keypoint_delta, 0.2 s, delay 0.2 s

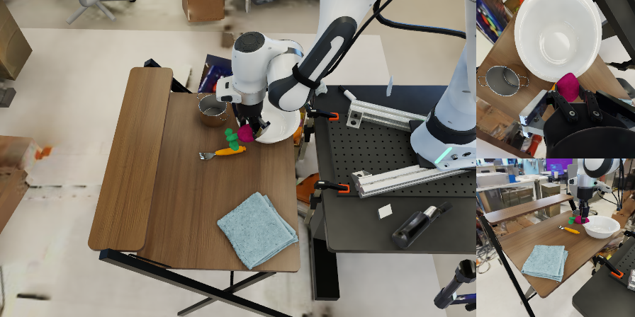R 33 953 693, 2 100 0, 68 -2 -73, 51. Camera 1057, 0 85 53, 100 0 0

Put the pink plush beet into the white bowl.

R578497585524500472468502531
